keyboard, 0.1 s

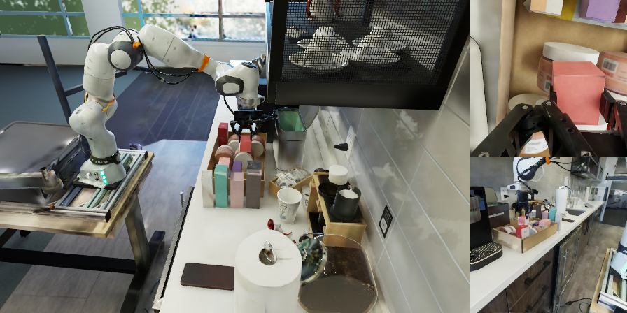R 46 717 1215, -2 100 0, -100 -2 -4, 46. Camera 862, 0 55 83, 100 0 0

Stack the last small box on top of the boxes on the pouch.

> r1 x40
